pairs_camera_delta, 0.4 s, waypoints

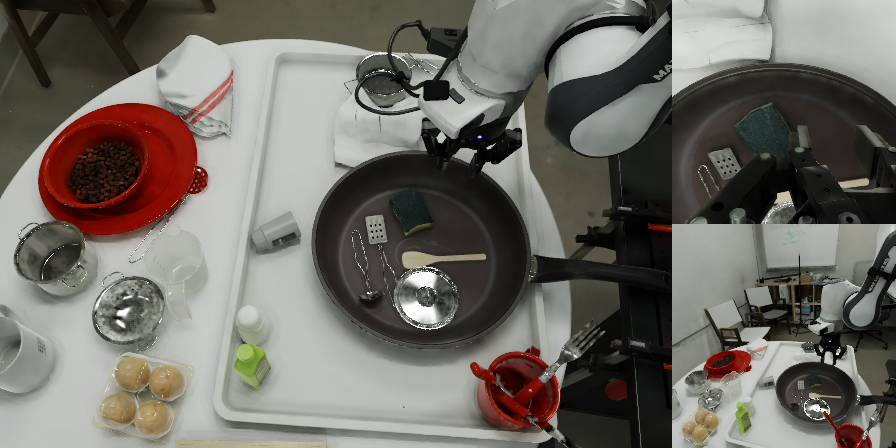R 178 -83 804, -2 44 90, 99 13 -4, 38. Camera 785, -1 -45 -89

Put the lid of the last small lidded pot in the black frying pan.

position x=+55 y=-153 z=+71 rotation rx=-0.8 ry=+3.6 rz=+4.5 grip=+1
